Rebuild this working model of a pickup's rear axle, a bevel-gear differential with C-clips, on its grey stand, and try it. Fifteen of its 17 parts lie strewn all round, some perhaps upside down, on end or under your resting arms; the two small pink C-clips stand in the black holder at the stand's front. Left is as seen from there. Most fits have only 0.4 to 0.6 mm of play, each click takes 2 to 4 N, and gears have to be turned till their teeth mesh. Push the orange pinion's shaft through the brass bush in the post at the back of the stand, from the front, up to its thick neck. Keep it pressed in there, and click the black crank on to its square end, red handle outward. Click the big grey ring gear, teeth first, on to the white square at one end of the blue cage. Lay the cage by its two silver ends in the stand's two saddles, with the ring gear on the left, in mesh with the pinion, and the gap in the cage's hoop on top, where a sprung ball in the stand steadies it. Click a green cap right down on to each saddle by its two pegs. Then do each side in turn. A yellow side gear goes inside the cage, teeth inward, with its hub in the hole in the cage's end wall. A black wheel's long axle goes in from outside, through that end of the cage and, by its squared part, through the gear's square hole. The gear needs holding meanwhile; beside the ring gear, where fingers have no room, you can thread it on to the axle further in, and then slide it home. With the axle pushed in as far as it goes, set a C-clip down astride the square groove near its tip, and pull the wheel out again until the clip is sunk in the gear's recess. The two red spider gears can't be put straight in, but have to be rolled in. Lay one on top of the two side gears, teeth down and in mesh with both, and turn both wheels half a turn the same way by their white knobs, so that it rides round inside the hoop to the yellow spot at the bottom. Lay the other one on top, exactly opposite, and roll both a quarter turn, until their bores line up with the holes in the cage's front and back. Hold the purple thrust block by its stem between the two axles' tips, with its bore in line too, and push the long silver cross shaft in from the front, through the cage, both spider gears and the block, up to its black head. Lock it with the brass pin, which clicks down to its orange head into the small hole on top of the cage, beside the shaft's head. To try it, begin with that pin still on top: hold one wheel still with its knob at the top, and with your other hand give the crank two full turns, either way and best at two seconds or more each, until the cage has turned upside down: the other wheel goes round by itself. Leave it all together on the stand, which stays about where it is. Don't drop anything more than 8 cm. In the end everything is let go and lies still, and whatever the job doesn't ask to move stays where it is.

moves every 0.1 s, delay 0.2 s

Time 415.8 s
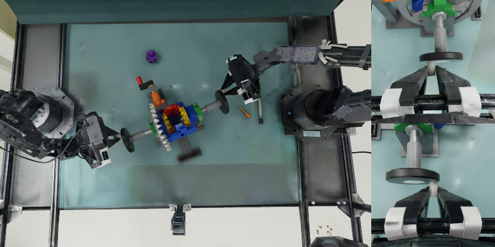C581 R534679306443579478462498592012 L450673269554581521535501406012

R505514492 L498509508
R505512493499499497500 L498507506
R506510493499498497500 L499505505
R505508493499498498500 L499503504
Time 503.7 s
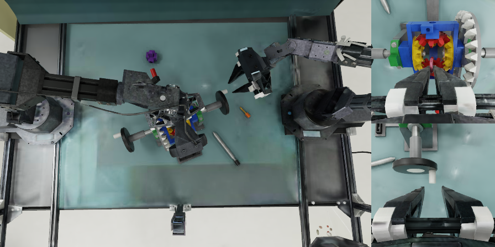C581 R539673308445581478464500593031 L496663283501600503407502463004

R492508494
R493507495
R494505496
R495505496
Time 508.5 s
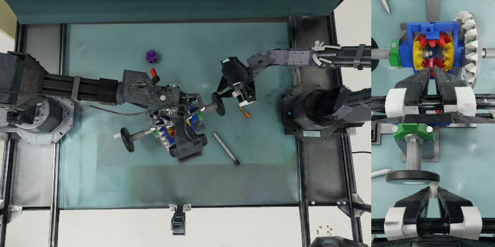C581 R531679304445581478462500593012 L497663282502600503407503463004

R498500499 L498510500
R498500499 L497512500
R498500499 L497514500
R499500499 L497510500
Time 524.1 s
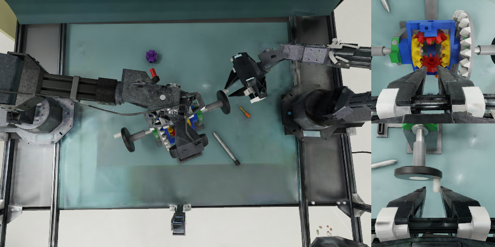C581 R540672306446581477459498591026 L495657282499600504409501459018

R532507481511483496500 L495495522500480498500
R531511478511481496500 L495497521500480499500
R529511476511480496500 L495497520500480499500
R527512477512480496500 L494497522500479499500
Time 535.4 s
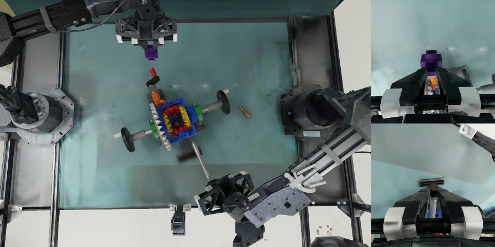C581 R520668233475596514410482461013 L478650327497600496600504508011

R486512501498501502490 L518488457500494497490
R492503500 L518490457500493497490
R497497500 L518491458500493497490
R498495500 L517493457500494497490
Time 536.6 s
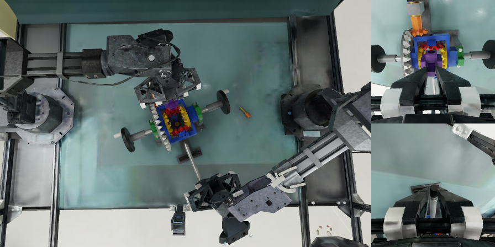C581 R515675233474596513409480463013 L493648288501600494594501535011

R500496499 L505504490
R500498499 L505506490500499499490
L503506490
L502507490
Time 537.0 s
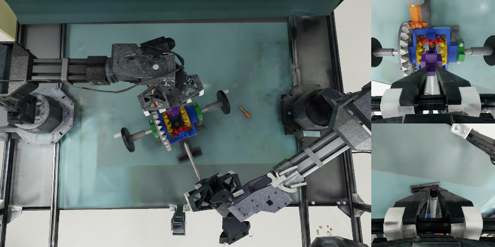C581 R515674233473596512409480463013 L495650285501600494593501537011

L502507491500500499490
L502507490
L501507490500499500490
L501504492
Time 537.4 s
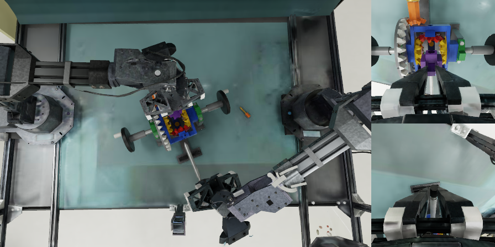C581 R515674233473596512409480463013 L495652284502600494593500538011

L500502494
L500500495
L500500495
L500499495
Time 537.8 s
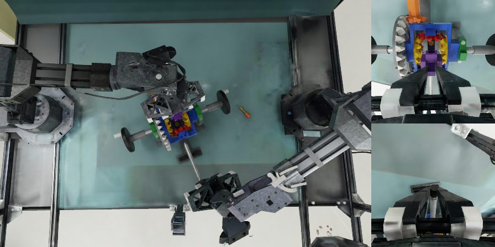C581 R515674233473596512409480463013 L495653283502600494592500539011

L500500495
L500500496
L500500498
hold
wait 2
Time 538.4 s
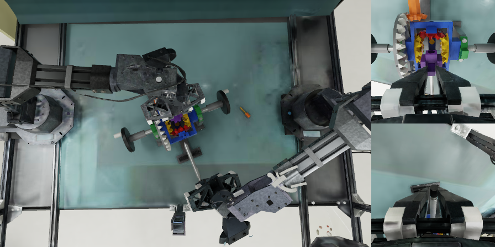C581 R515674233473596512409480463013 L495653282502600494592501538011

R499500501 L500503500501501501490
L500505499
R499500501 L501507498
L500505498
R499500502499500499490 L500507499500501501490
R498500502 L500507499
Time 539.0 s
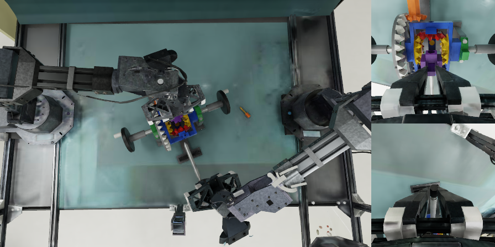C581 R515674233473596512409480463013 L496655282501600495593501538011

R498500503 L500509498
R498500502 L500507499
L499506498
R499500501499500500490 L500507498
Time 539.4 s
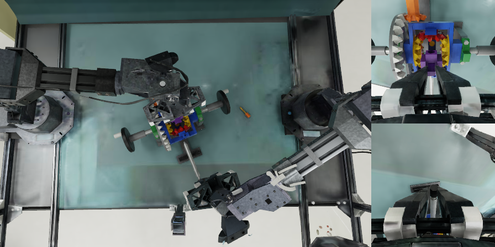C581 R515674234474596512409480463013 L496658282500600495593502538011

R498500501 L500508499
R498500502 L499507499
L500507499
L500508499
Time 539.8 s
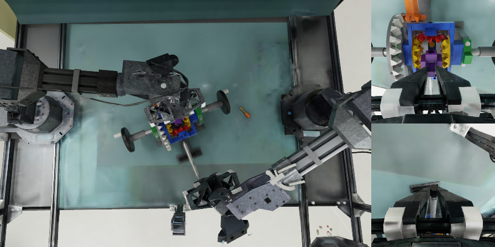C581 R514674234474596511409479464013 L496660281500600495593502538011

L500508499
L499506499
L499507499
L499508499
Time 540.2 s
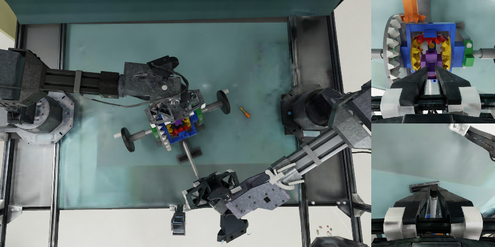C581 R514674234474596511409479463013 L496662281500600495593502538011

L499509499
L499507499
L500504499
hold
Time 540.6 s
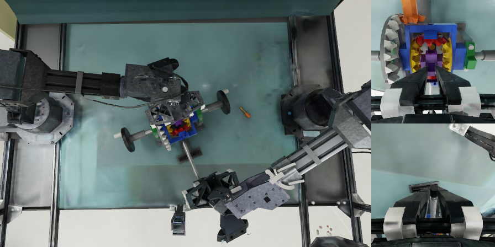C581 R514674234474596511409479464013 L496665281500600495593502538011

hold
hold
hold
hold
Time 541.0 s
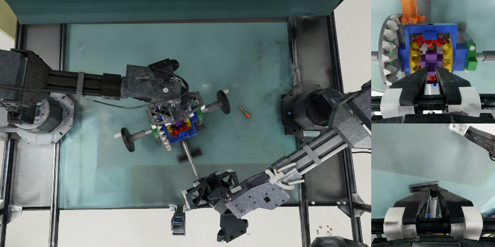C581 R514674234474596511409479464013 L496666281500600495593502537011

L499500500
L498501500
hold
L499499500
L500501500
L500502500
L500503500
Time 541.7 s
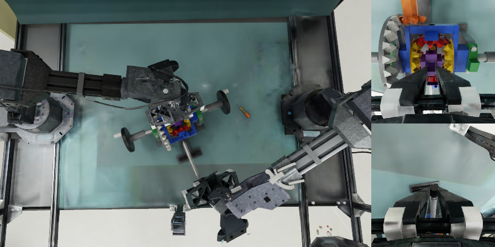C581 R514674234474596511409479464013 L496667281500600495593502537011

L500505500
L499506500
L500506500
L499507500
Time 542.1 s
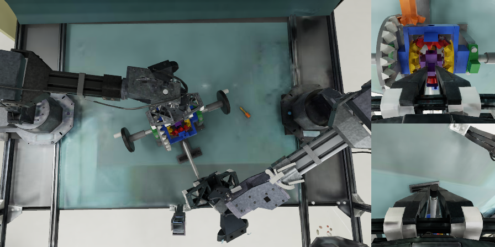C581 R514674234474596511409479464013 L496668281501600495593501537011

L499508499
L499508499
L500508499
L500505499
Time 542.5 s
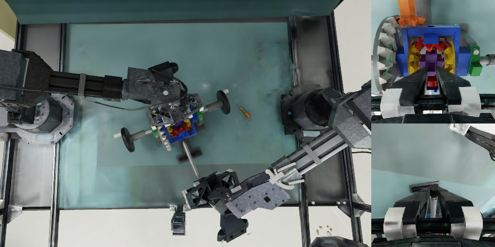C581 R514674234474596511409479464013 L496670281501600495593501537011

L500503499
hold
hold
hold
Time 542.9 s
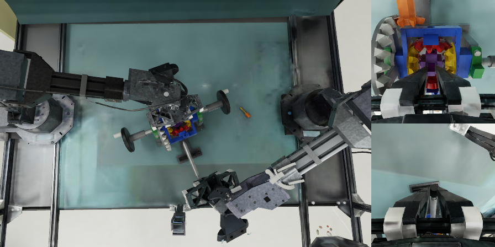C581 R514674234474596511409479464013 L496671281500600495593502537011

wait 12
R501500500
hold
R502500501
R502501501
R502501502
R502501501
R502501501
hold
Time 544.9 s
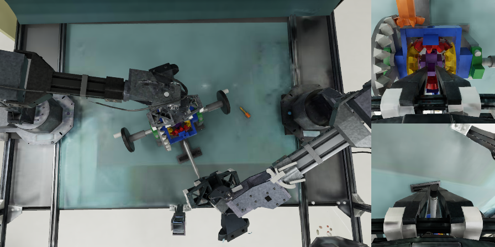C581 R515674235474596511409479463013 L496671281500600495593502537011

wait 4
R498501502
R497502504
R496502506
R496502508
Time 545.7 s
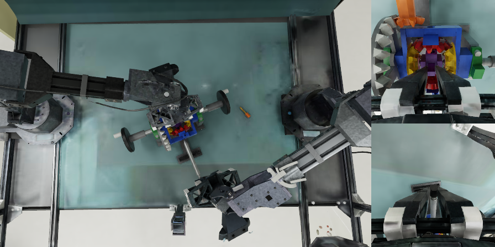C581 R515674235474596511409479463013 L496671281500600495593502537011

R497501509
R496501509
R496501509
R496501509
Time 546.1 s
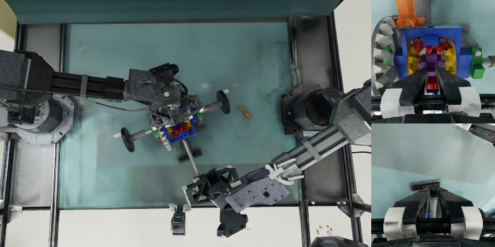C581 R514675237474596511409479463013 L496671281500600495593502537011

R496501510
R495501510
R496502508
R497501505
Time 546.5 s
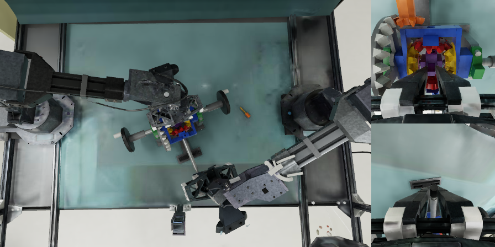C581 R513675239474596511409479464013 L496671281500600495593502537011

hold
hold
R499501503
R498501505
R497500507
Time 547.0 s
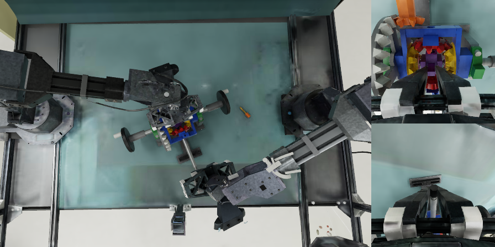C581 R513675240474596511409479464013 L496671281500600495593502537011

R497500508
R497500507
R497500507
R497501506
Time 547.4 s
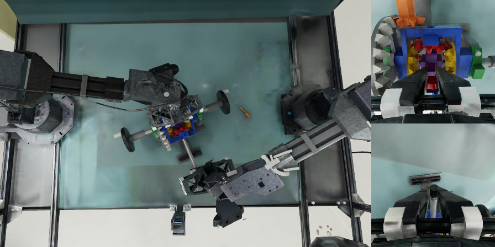C581 R512675243474596511409479463013 L496671281500600495593502537011

R497501507
R498500505
R498500503
R499499502
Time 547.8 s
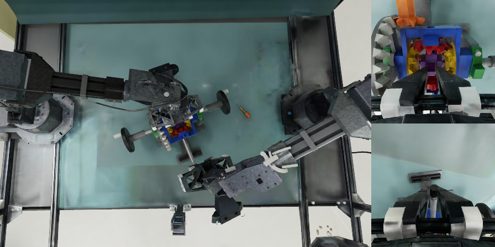C581 R511675245474596511409479463013 L496671281500600495593502537011

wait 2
R498501504
R498501506
R496501508
R496501510
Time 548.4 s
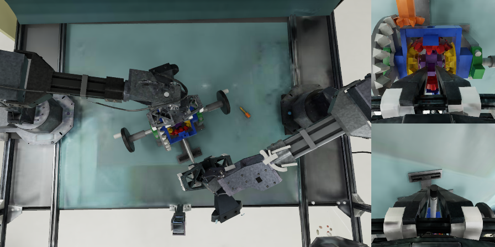C581 R511675245474596511409479463013 L496671281500600495593502537011

R496501509
R497500508
R497501507
R496500509
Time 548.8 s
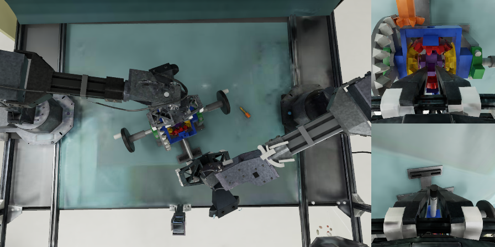C581 R510676248474596510409479463013 L496671281500600495593502537011

R495501510
R496501511
R496500509
R497500508
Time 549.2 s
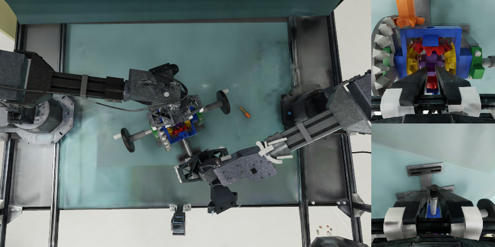C581 R508676251474596511409479463013 L496671281500600495593502537011

R497500508
R497501509
R495500510
R494501513
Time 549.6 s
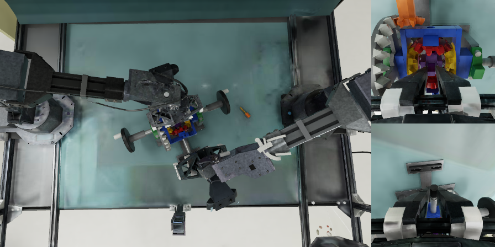C581 R508676252474596510409479463013 L496671281500600495593502537011

R493501515
R493500516
R494500515
R500500500500500500490 L501500497
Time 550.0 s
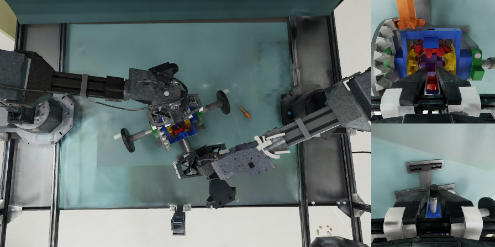C581 R508676253474596509410480462013 L495671281500600495593502537011

L501499497
L501500497
L501500498
hold
hold
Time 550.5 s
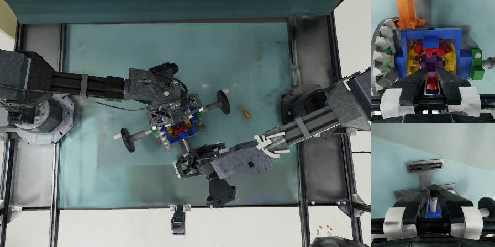C581 R508676253474596509410479462013 L495671281500600495593502537011

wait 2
L500500500501501500505
hold
R499499501500501500490 L500500500500501500509
hold
R499499501500502500490 L500499499500500500514
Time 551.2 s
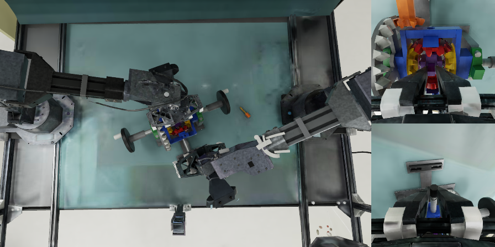C581 R508676253474596509410479462013 L496671281500600495593502537012

hold
L500499502500500500496
L499500503500500501493
L499501503
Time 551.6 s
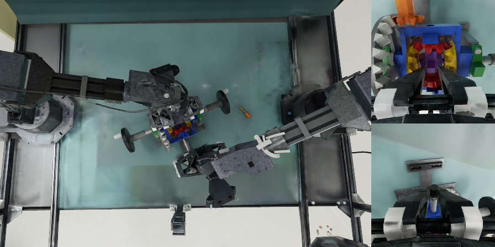C581 R508676253474596510409480463013 L496671280501600495593501536017

L499500503
L501498503
L500499502
L501499503
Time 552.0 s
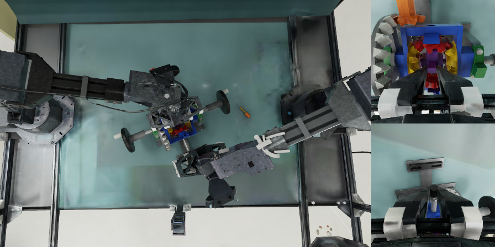C581 R508676253474596510409480464013 L496671280500600495593502536015

L501500502
L500499502
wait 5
R498501502
R498501505
R496501507
R496502509
R496502509
